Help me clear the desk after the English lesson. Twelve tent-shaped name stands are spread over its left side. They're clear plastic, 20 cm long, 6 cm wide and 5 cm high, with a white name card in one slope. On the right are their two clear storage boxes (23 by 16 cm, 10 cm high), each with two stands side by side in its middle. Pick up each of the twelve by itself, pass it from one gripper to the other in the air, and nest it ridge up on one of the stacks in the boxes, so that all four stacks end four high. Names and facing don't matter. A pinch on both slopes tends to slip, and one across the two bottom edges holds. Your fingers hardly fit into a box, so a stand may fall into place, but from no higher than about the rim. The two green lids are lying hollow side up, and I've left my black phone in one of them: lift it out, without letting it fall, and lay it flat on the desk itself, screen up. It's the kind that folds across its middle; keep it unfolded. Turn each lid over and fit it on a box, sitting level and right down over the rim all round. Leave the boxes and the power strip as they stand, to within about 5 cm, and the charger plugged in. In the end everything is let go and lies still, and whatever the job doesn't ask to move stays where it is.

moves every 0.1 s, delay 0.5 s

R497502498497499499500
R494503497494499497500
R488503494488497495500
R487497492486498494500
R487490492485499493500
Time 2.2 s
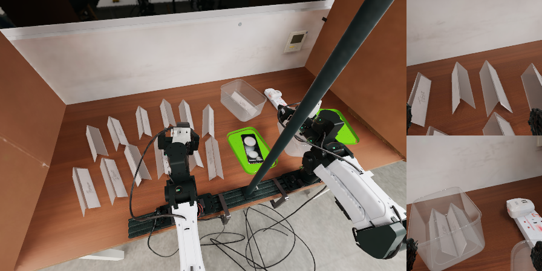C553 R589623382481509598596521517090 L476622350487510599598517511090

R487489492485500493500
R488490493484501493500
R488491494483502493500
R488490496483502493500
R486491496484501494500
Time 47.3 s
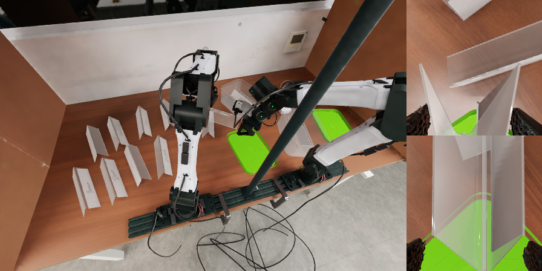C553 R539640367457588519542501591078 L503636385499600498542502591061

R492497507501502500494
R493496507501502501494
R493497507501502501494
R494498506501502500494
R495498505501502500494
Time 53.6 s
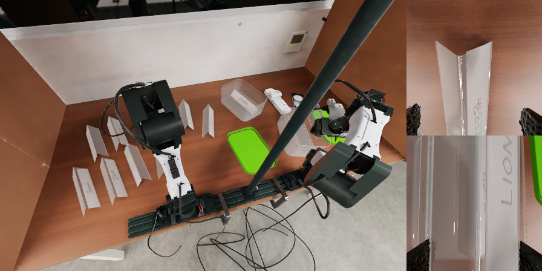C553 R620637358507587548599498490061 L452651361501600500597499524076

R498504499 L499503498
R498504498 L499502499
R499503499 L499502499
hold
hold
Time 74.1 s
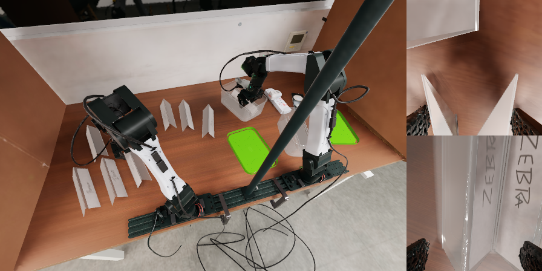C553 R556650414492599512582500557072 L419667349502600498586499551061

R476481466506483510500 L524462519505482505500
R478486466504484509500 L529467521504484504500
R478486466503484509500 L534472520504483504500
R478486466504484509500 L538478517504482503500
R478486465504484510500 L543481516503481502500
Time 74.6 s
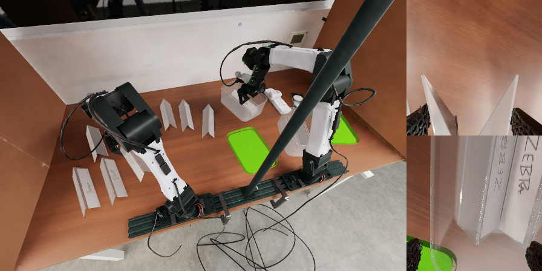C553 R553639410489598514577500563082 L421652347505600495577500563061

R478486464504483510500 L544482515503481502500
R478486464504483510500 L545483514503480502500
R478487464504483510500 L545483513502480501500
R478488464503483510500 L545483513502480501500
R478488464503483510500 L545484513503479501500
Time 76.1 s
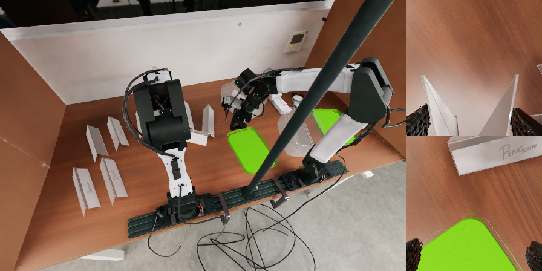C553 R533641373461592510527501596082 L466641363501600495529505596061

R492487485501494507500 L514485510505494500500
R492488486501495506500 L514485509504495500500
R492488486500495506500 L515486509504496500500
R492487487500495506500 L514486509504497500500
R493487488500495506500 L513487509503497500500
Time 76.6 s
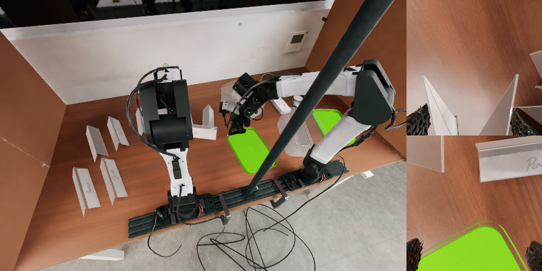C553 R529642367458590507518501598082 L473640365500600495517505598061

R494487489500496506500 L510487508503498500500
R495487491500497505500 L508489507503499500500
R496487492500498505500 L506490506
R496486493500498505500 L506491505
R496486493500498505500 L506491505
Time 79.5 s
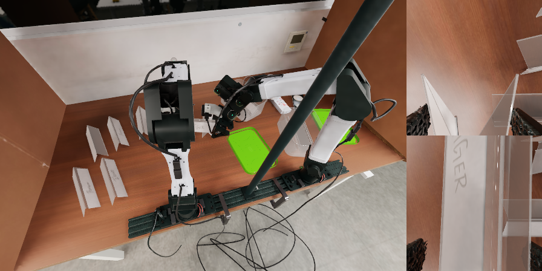C553 R510640362451587502506501600075 L479636368500600498509502600061

R498500503500501500494
R500500502500501499494
R500500502501501499494
R500500502501501500495
R500500502501501500495
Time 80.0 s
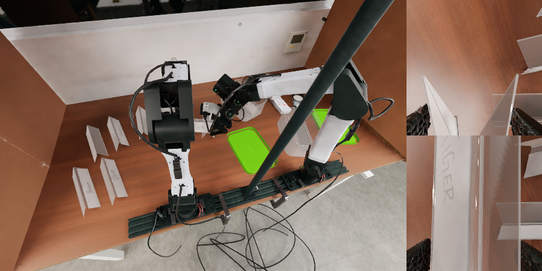C553 R508639363451587503507501600064 L479636368499600498509502600061

R500501501500500500507 L500500500500500500515
L501500500500500500515
L500501500500500500509
hold
R500498500
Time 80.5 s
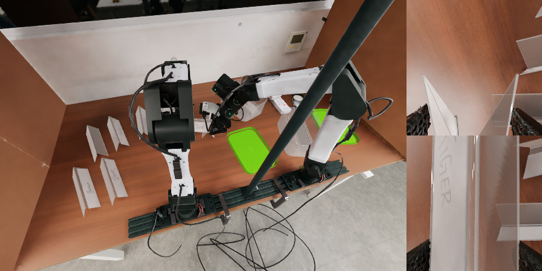C553 R508639364451587503508501600061 L479636368499600498509502600061

R500498500
R509498500 L496502500
R519497499 L491502500
R533497497 L484502499
R545495496500500501500 L479502499499501500500
R547493496 L475503499
R548495494500504501500 L472505495499505500500
R549499492499508501500 L470507491499508500500
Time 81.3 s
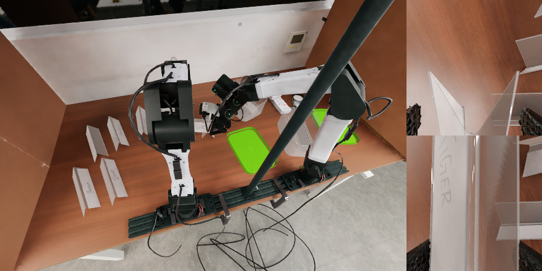C553 R509640364452588503508501600061 L479636368499600499510501600075

R548501492499511500500 L470508489499509500500
R548501494499517500500 L467512483499512500500
R549502496499522499500 L463514477498515500500
R539504497498518498500 L472512480498513499500
R539506498498520498500 L472512480498514499500
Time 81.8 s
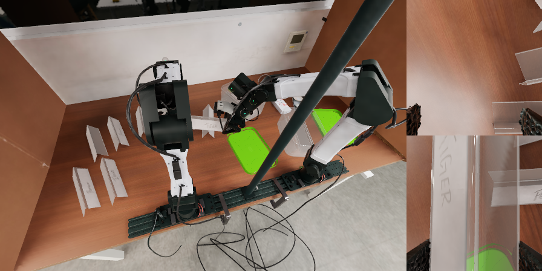C553 R524638364451587507513499599061 L472636367500600499510501599075

R543508498498522498500 L470514479498516500500
R538508497498519498500 L475512481498513500500
R538506498499521498500 L473512479498514500500
R542508497498523498500 L469513478498515500500
R537509497498519497500 L474512480498512500500
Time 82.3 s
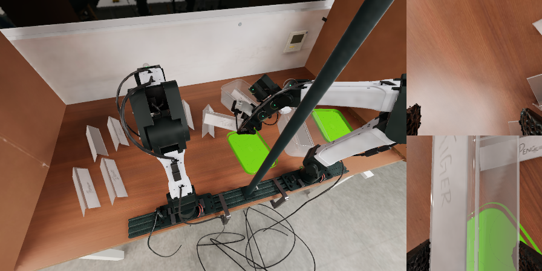C553 R539636362452586517531499595061 L459638363500600500522500598075

R538508499499521498500 L473513479498514499500
R541509498498523498500 L470515477497516499500
R537510497498519497500 L475515479497513499500
R536508499499520498500 L475517479497514499500
R541510498498522497500 L472520477496516498500
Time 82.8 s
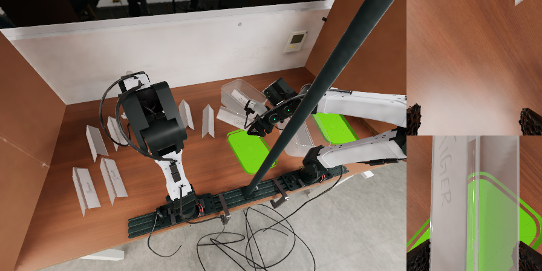C553 R551636361456586527553500585061 L447640358500600501535499594075

R536511497498519497500 L476520479496512498500
R536509498499520498500 L475522478495514497500
R541511497498523498500 L471522478496516497500
R535511496498519497500 L475521481496512497500
R535509497499520498500 L472519482497514498500
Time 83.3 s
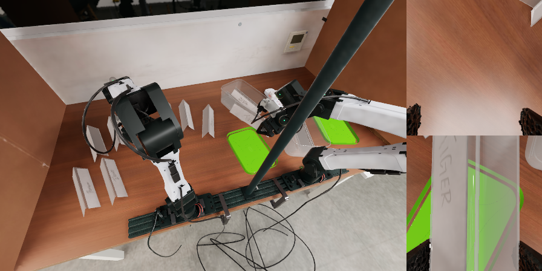C553 R562636361464586536571501570061 L436641352498600503548498588075

R540511496498522497500 L467516483498515499500
R535511496499518497500 L470514485498512500500
R536510496499519498500 L468514484498513500500
R541510495498521498500 L466515482498515499500
R534512494497517497500 L470514484499512499500
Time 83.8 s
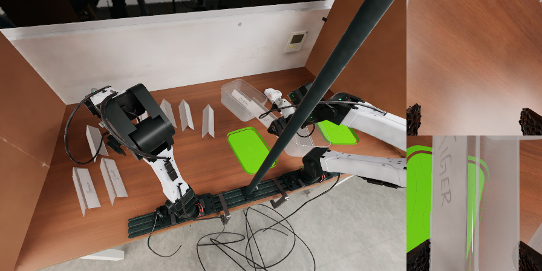C553 R574635361473586544586501550061 L426645345500600500560500580075

R531511494497515498500 L471515484498513499500
R531512493497515498500 L472514485498513499500
R531512492497515498500 L470515484498512499500
R519512492497507498500 L480514486498509499500
R515512492497505499500 L484513488498508499500
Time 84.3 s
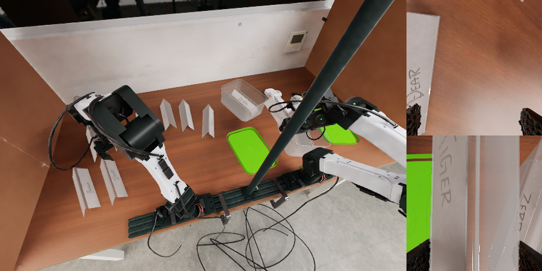C553 R587635361485585551597502525061 L415648340500600500570500571075

R514512491496505499500 L484512489499507499500
R515512491496505499500 L482513488499505499500
R512512492496504499500 L484514489498505499500
R510511492497503499500 L486513491498504499500
R508511492497502500500 L486512492498504499500
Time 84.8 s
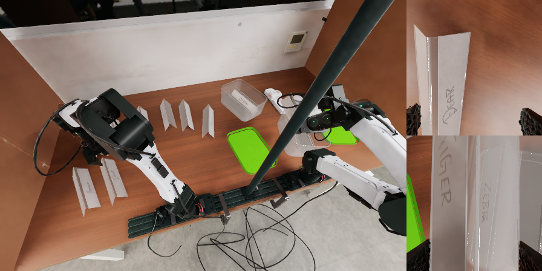C553 R598635361498585553600500503061 L406650336500600500579500562075

R509512492497502500500 L486512490498503499500
R508512492496502500500 L487513489498503498500
R505512492496501500500 L490513490498503498500
R502512492496500500500 L492512491498502498500
R500512492496499500500 L495511492
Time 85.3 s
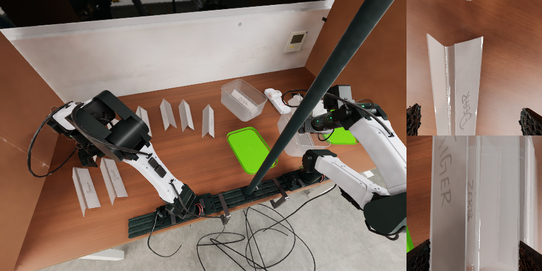C553 R604635361503585553600500494061 L402650334500600500583500556075

R499512492496499501500 L496511493
R499511493496499501500 L496511493
R499511493496499501500 L496511492
R499509495 L497510494
R500505496 L498505496
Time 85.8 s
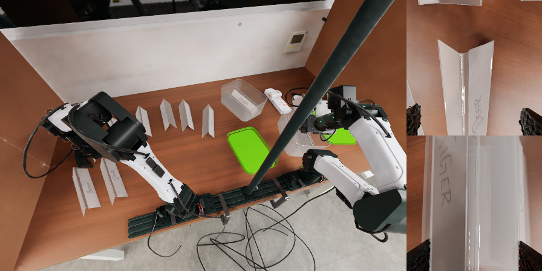C553 R607635361506585553599499490061 L399651333500600501584500553075

R500502498 L499502499
hold
hold
hold
hold
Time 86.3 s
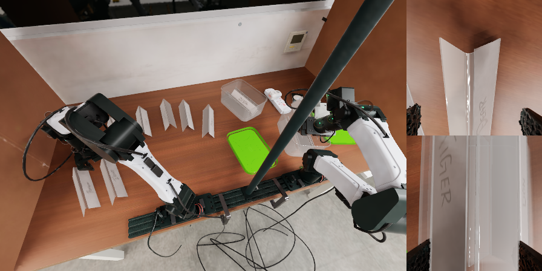C553 R606637359505586550600500491061 L398653331502600499584499554075

hold
R500503500498500500500 L500504500
R500506501495500500500 L500508500
R500511501491499500500 L501517499
R500514501487499500500 L504524498
R500515502487498500500 L509530495499500497500
R500513503487498500500 L512533494498500495500
R500511505488497499500 L512528494498500495500
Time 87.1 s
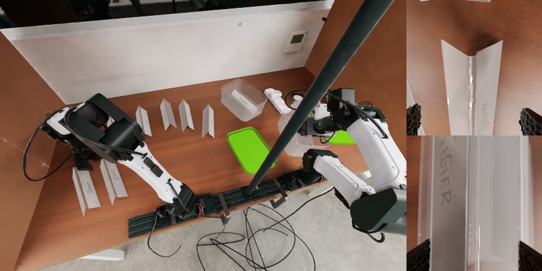C553 R606638359504587549600500491061 L397654332501600500585500553075

R501510507489497499500 L511523495498500496500
R501507509493497499500 L511518495498500496500
R501504510496497499500 L511516495498500496500
R501502510 L511516495498500497500
R501503510 L511516495499500497500
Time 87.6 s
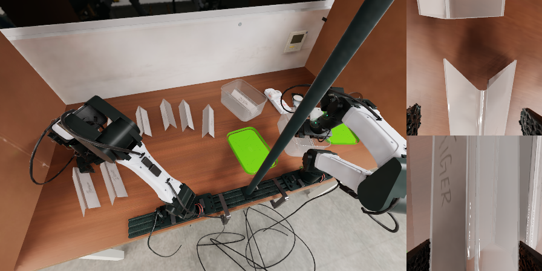C553 R606645358502595530600501492061 L395662332498600501584501554075

R501501509502499498514 L512513495498500496495
R500501505501499498511 L512510495498500496495
R500501503500499498505 L511508495498500496494
R500501503 L511507496499500496494
R500501502 L511507496499500496494
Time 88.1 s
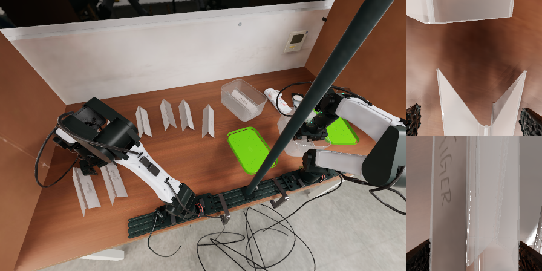C553 R606650358500598517600501494061 L395666332498600501584501554075

R500501502 L511507496499500496494
L510507496498500497494
L509506495498500497494
L509506495498500497494
L508506495498500497494
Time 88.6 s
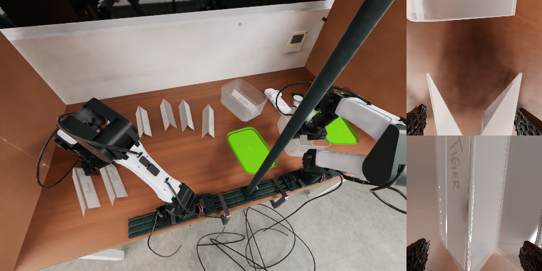C553 R606650359500598519600501495072 L395667332498600501584501554066

L508506495498500498494
L508506495498500498494
L508506495498500498495
L508506495498500497507
R500491500 L508499495498500497500
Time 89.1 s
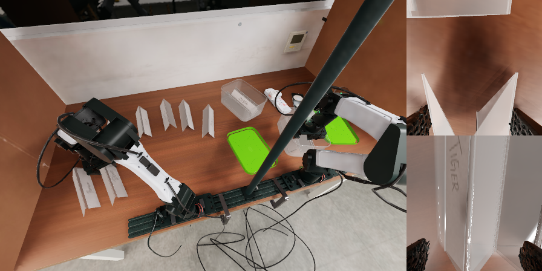C553 R606650360502598519600499495072 L396667332499600501584500554058

R500482500 L507492495498500497500
R499462501 L506477496498499498500
R498443507503499501500 L503461498
R485449512507494501511 L496447503501495503500
R471465510508488502511 L486435510504492508500
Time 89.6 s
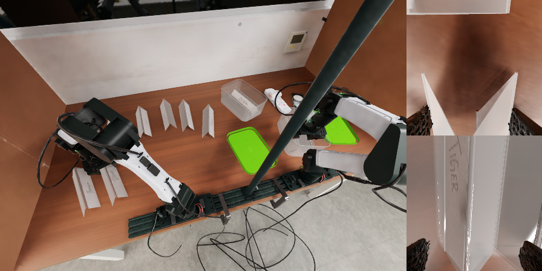C553 R606651360502598519600499495072 L396667332499600502584500554057

R468479504505488503506 L482434513505490511500
R467485503505489503500 L495441519505488511500
R463488504506488504500 L509450524505487510500
R467490504506489504500 L515457525504488508500
R467491506507489504500 L524464528504489507500
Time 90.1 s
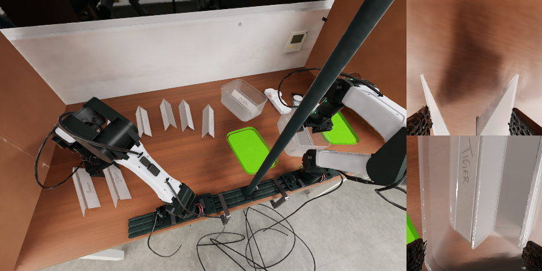C553 R603638359500598518600500501079 L403663328510599495583494555057

R465493505506488504500 L531473528503488505500
R467494504505489503500 L532479525503488504500
R468496503504489503500 L533479526503488504500
R467496504505488503500 L535479526503487504500
R469496503505488503500 L532479526504488504500
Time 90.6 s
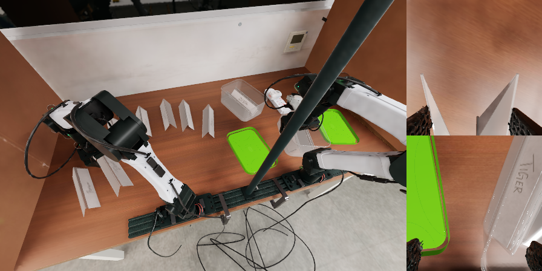C553 R588636359492598520597503523082 L404649333505600497576499565057

R469496503504487502500 L533479526504488504500
R467496503504486502500 L535480526504487504500
R468496504504487502500 L533480525504487504500
R466493505505486503500 L535480526504487504500
R463491506506484504500 L536480525504486503500
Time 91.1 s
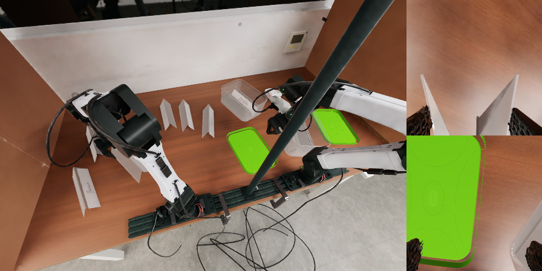C553 R573636359483596524590505543082 L418646341504600496569500573057

R464490506506484504500 L534481523504487503500
R463490505506483504500 L535481523504487503500
R460490504506482505500 L537481524504486503500
R462490504505483505500 L535482522504487502500
R461490503505482505500 L535481522504487502500
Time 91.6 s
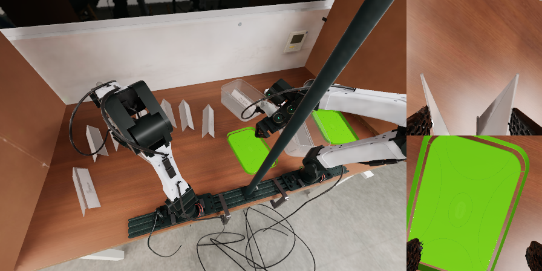C553 R560639359477595522580506559082 L431644350503600496560502580057

R457490503505481505500 L536480524505486502500
R459489502505481505500 L534479525505487503500
R458490502505481505500 L534478528506487503500
R458489502505481505500 L532477529507487503500
R459490502504482505500 L531479529506487502500
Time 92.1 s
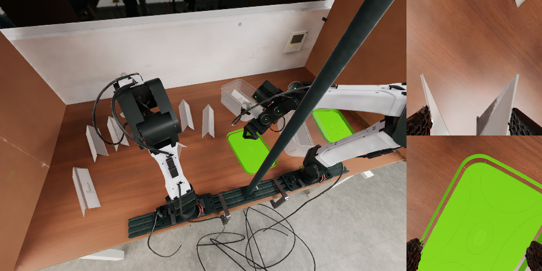C553 R547640360470593522567504575082 L445643358502600495551503586057

R470490502503486504500 L521482522505490501500
R473489502503488505500 L518485520505491501500
R474488502503489505500 L517486518504492501500
R473488501503489505500 L519486519504493501500
R476489501502490504500 L517486518504494501500
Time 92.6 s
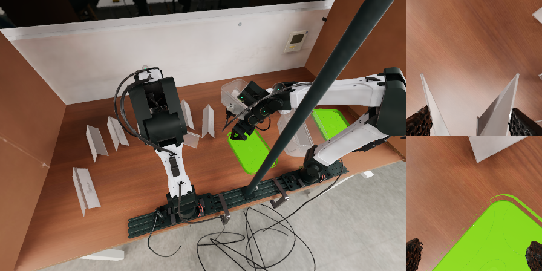C553 R533641360462591519549502587082 L459641365501600495540504591057

R478489502502491504500 L514486516504495500500
R480488502502492504500 L512486515504496500500
R481488502502493505500 L512486514505496500500
R481488502502493505500 L513487514505497500500
R481489502502493504500 L513487514504497500500
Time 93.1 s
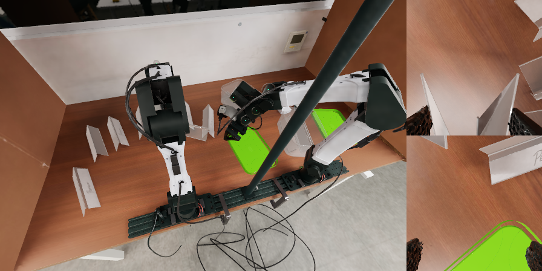C553 R525641360459590516538501593082 L466640370500600495532504595057

R483489502501494504500 L511486514504498500500
R486489502501495504500 L509487512504498500500
R489488502501496504500 L507487510505499500500
R489488502501497504500 L506487510505499500500
R489488503501497504500 L506487510505500500500
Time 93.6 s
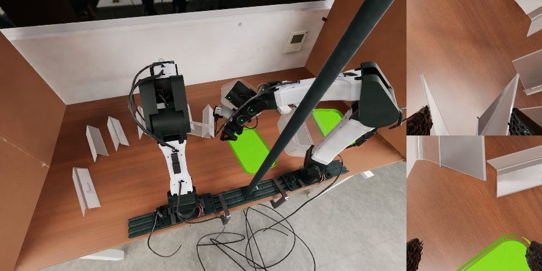C553 R521641360457589514532500595082 L469639372500600495528505596057

R489488503501498504500 L506487509504500500500
R492490502501498503500 L505489508504500500500
R496495501 L503492505
R499498500 L502495502
L502496501
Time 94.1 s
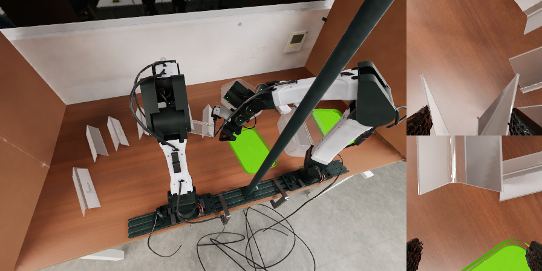C553 R520641360456589513529500596082 L470639373500600495526504596057

L501497500
L501497500
L500497500
L500497500
L500497500
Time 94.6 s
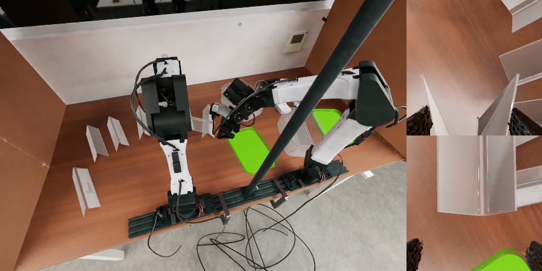C553 R518639361453587513527500596082 L471637375500600498526502597057

L500497500
L500498500
L500498500
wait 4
R494502503
R488503505
R478504508500500500495
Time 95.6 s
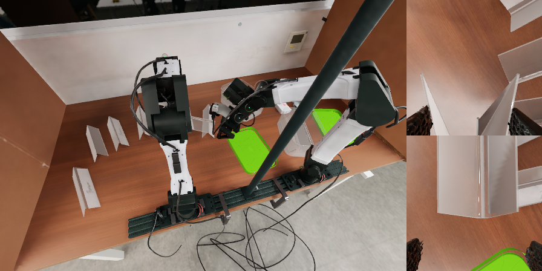C553 R518639361453587513527500596082 L472636375500600499526501597057

R471504509500500500495
R465502509
R464501508
R471501506
R478502505
R489502503500501499495
R496503501500501499495
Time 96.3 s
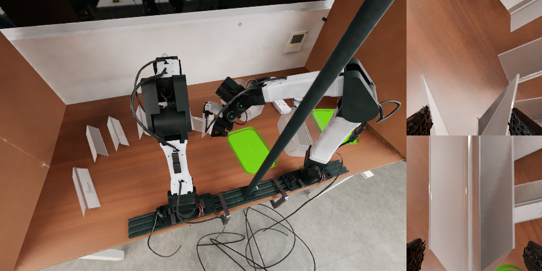C553 R510640364453587513526500597078 L472636375500600499526501597057

R500503500500501499494
R501503500500501499494
R501503500500501499494
R501503500500501499494
R501503500500501499494
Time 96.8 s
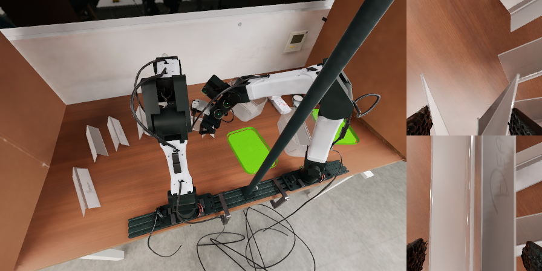C553 R499639366452587512525500597075 L472636375500600499526501597057

R501502500500501499494
R501502500500501499494
R501502501500501499494
R501502501500501499494
R501502501500501499494
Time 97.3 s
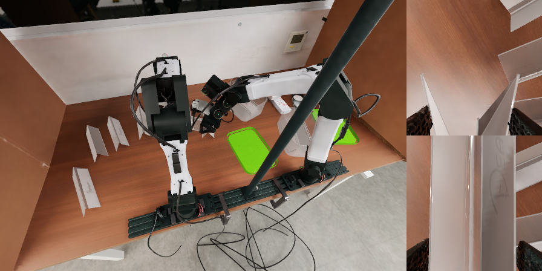C553 R499639366452587512525501597064 L472636375500600499526501597057

R501502501500501499494
R501502501500501499507
R501501501
R501501501 L500500500500500500519
L500500500500500500519
